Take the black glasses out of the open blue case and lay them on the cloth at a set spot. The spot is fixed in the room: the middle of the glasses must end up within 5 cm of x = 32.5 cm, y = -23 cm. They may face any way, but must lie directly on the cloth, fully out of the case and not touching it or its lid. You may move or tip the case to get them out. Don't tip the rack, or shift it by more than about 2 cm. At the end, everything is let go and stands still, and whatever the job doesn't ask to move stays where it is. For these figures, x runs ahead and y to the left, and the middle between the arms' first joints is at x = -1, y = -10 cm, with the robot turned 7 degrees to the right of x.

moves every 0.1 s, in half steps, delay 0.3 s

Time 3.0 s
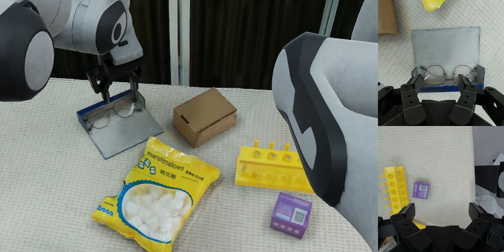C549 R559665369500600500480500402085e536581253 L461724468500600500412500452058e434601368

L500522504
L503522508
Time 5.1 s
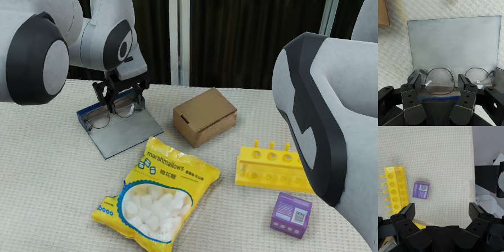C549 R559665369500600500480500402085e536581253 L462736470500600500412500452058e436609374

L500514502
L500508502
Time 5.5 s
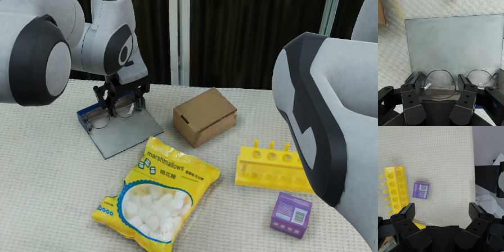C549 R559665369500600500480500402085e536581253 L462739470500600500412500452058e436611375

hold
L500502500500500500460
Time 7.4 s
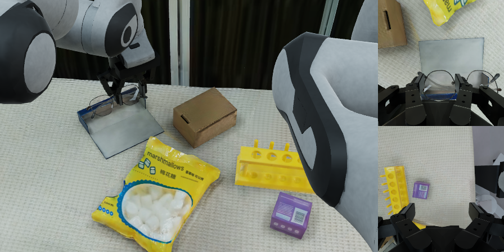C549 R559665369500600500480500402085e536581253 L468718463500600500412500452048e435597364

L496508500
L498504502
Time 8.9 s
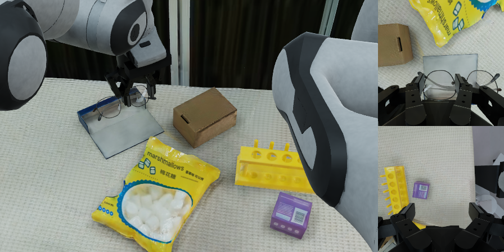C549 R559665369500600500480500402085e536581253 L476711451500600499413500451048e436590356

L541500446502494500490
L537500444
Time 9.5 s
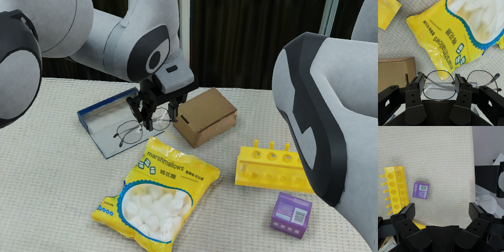C549 R559665369500600500480500402085e536581253 L487711434500600499415500447048e438586347

L537500448500496502490
L537500448
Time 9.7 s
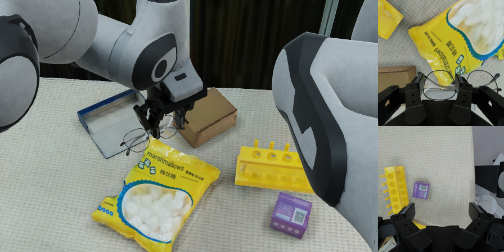C549 R559665369500600500480500402085e536581253 L492712428500600499416500446048e439584345

L537500448500496500490
L537500446502494500490
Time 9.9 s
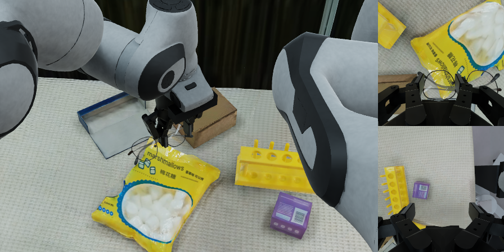C549 R559665369500600500480500402085e536581253 L496712423500600499416500445048e439583343

L537500446
L539500446500496500490
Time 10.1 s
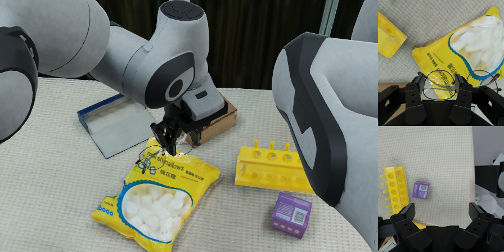C549 R559665369500600500480500402085e536581253 L500712417500600499417499444048e440583340

L539500448
L537500448500496500490
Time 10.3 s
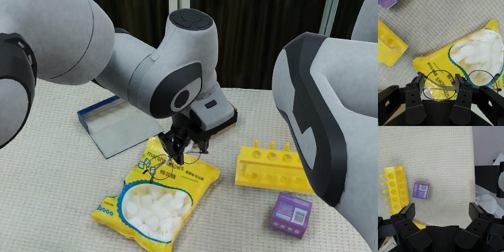C549 R559665369500600500480500402085e536581253 L504712411500600500418500443048e440582338

L539500446
L539498448502496500490
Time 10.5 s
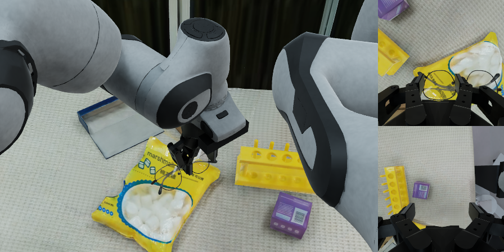C549 R559665369500600500480500402085e536581253 L507712407500600499418499442048e441581337

L538498450502494500490
L537500448
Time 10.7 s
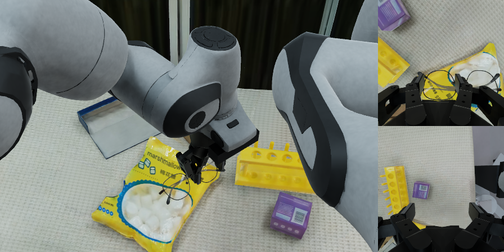C549 R559665369500600500480500402085e536581253 L511712402500600499419499441048e441581335

L537506448500496500490
L538508450
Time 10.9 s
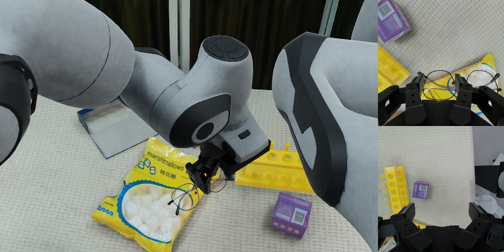C549 R559665369500600500480500402085e536581253 L515711396500600500420500440048e442581333

L529532465
L522554476
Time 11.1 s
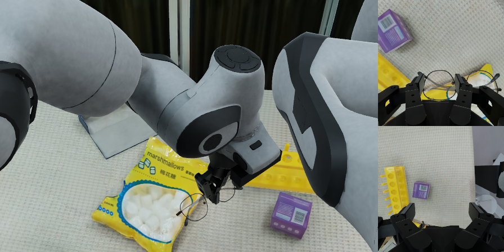C549 R559665369500600500480500402085e536581253 L519712390500600500421500439048e443580332

L513572489
L509568493
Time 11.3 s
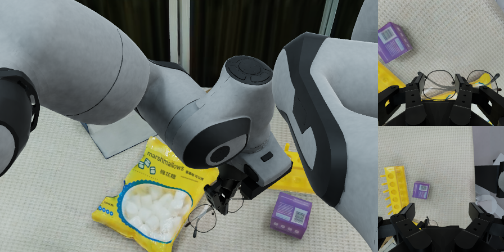C549 R559665369500600500480500402085e536581253 L523713384500600499421499438048e445581332

L506558497
L506548499
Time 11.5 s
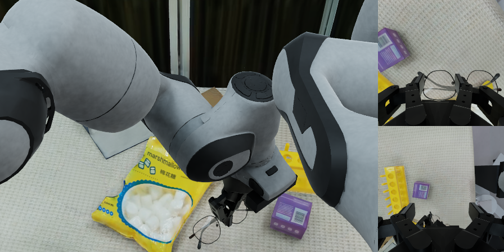C549 R559665369500600500480500402085e536581253 L524721382500600499421499438048e448583335

L506540501
L506522501
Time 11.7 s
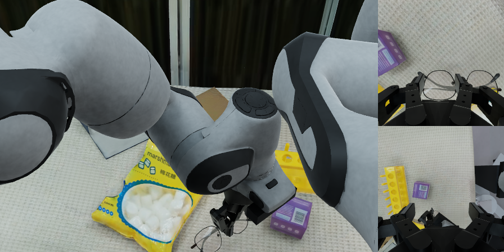C549 R559665369500600500480500402085e536581253 L524728382500600499421499438048e451586338

L504518502
L502518502
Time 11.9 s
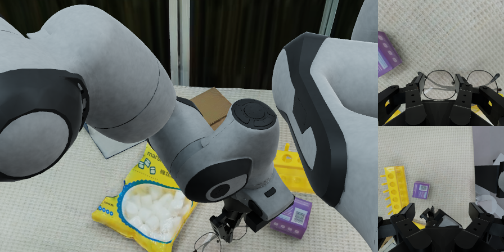C549 R559665369500600500480500402085e536581253 L525731382500600499421499438048e453587340

L502522502
L504520502
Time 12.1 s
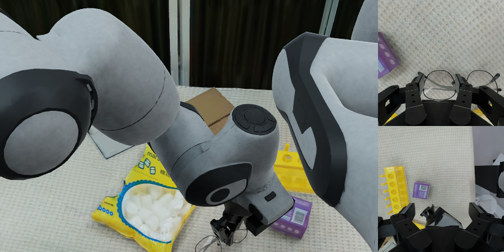C549 R559665369500600500480500402085e536581253 L525733382500600499421499438048e455589341

L504516502
L504516502
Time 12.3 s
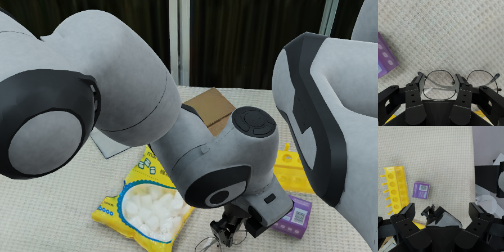C549 R559665369500600500480500402085e536581253 L525736382500600499421499438048e455590342

L504516502
L504514502
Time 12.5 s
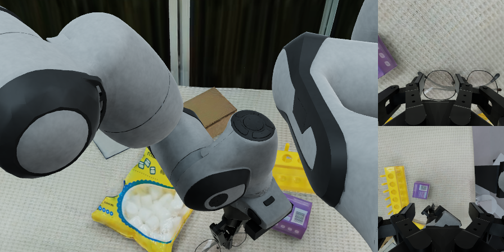C549 R559665369500600500480500402085e536581253 L525737382500600499421499438048e456591343

L504508502
L502504502
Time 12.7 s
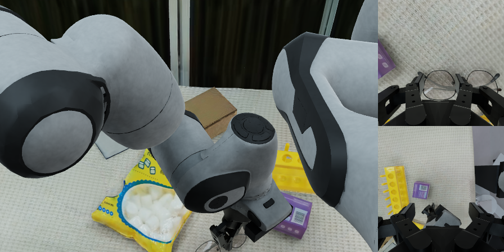C549 R559665369500600500480500402085e536581253 L525739382500600499421499438048e457591343

L502500502
L502500502
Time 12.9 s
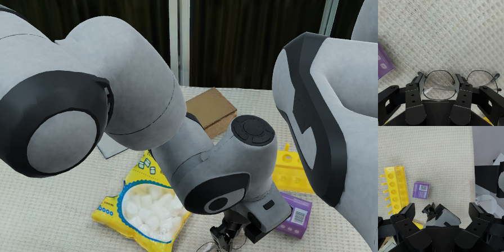C549 R559665369500600500480500402085e536581253 L525740381500600499421499438048e458592344

hold
hold
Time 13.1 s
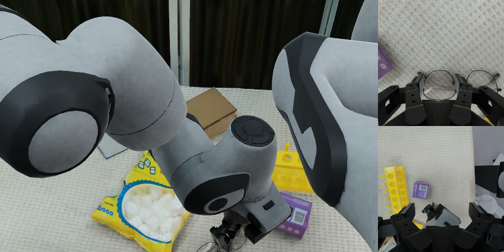C549 R559665369500600500480500402085e536581253 L525739382500600500421500438048e458592344

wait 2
L502500500500498500514
L502500500500498500512
L502486500500500500512
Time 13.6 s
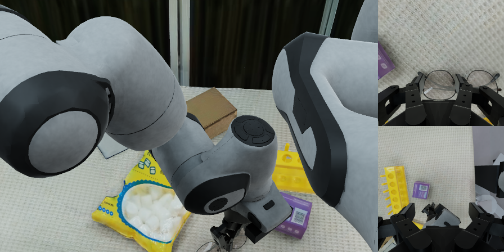C549 R559665369500600500480500402085e536581253 L525739382500600500421500438048e458592344

L500474500500500500507
L498436498
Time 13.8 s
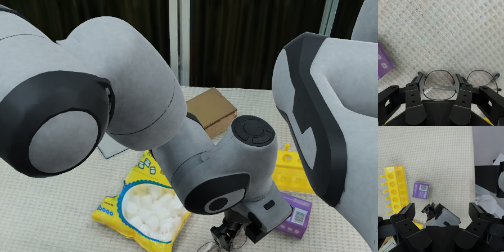C549 R559665369500600500480500402085e536581253 L525739382500600500422500437053e458592344

L496408496
L496394496
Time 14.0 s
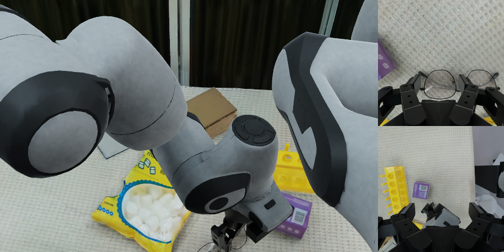C549 R559665369500600500480500402085e536581253 L526737382500600500422500438060e456591342

L496400496
L498450496
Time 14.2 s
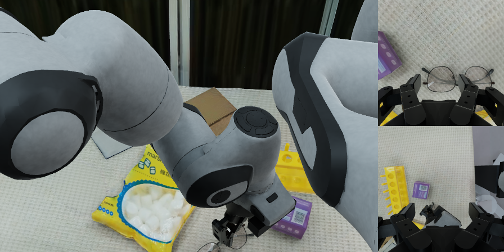C549 R559665369500600500480500402085e536581253 L526728382500600501422500438060e452587339

L498488496
L500510496
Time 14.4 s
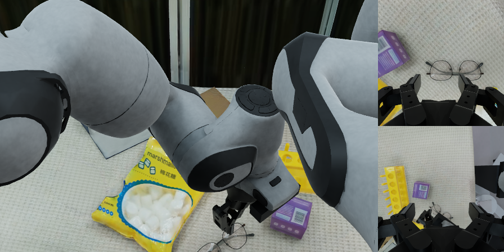C549 R559665369500600500480500402085e536581253 L526717382500600501422500438060e448583334

hold
L500496500
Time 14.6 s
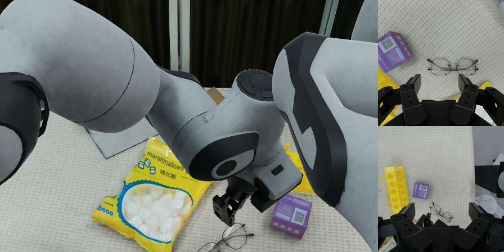C549 R559665369500600500480500402085e536581253 L525715382499600500422500438060e446582332

hold
hold
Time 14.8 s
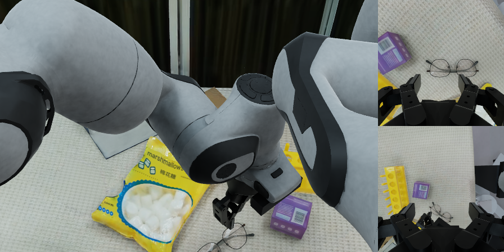C549 R559665369500600500480500402085e536581253 L525716382500600500422500438060e447582333

hold
hold
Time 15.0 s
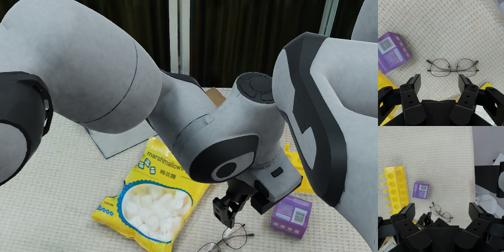C549 R559665369500600500480500402085e536581253 L525716382500600500422500438060e446582333

hold
hold
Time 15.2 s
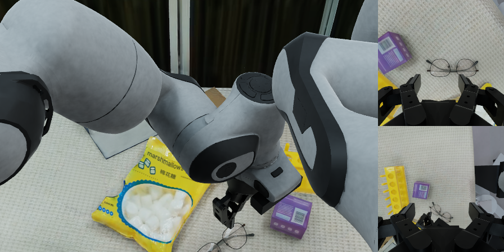C549 R559665369500600500480500402085e536581253 L525716382500600500422500437060e446582333

hold
hold
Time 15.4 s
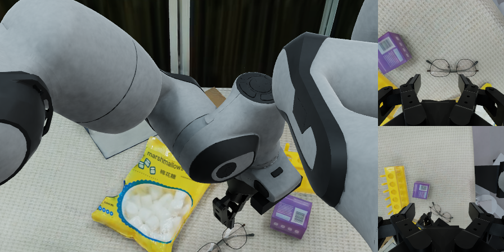C549 R559665369500600500480500402085e536581253 L525716382500600500422500437060e446582333

hold
hold
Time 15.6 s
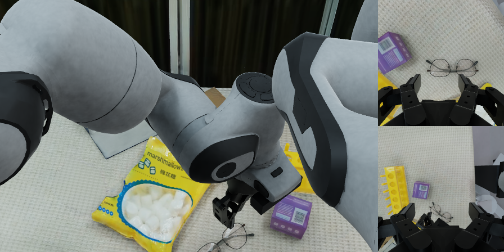C549 R559665369500600500480500402085e536581253 L525716382500600500422500437060e446582333

hold
hold
